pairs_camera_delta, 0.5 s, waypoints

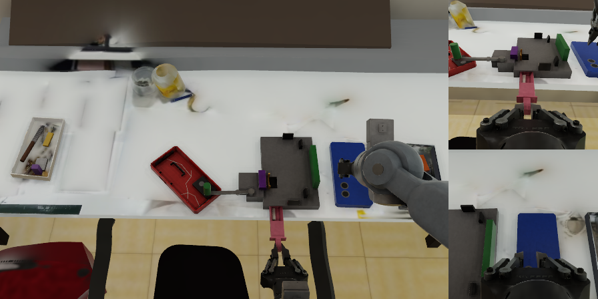R 283 45 1051, 2 5 100, 100 4 -2, 21. L 118 211 995, 0 -42 91, 100 1 0, 12. Camera 965, 0 -54 -84

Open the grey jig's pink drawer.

R: position x=-40 y=+14 z=-33 rotation rx=-4.1 ry=-3.8 rz=+2.9 grip=+9 | L: position x=+0 y=+0 z=+0 rotation rx=-0.2 ry=+0.3 rz=+0.0 grip=-3
